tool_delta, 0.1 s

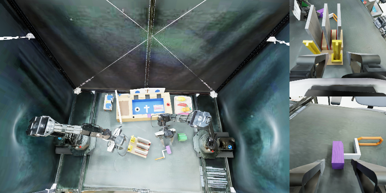R 201 1210 180, 21 50 -84, -97 0 -25, 46. L -104 1103 162, 67 71 -23, -32 -1 -95, 38. Camera 1249, 2 90 43, 100 -3 0

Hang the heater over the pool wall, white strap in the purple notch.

R493499510500500501501 L500500500500500500501
